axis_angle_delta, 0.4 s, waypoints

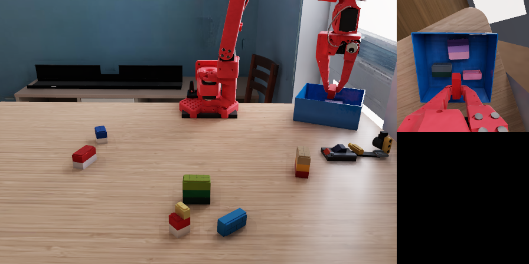R 30 218 64, 0 2 -100, 41 91 1, 10. Camera 652 -14 245, -92 -1 -40, -1 100 0

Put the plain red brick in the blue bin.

position: 0.1 0.0 -2.9; rotation: -0.88 0.12 -0.46 0.2; gripper: 0.5
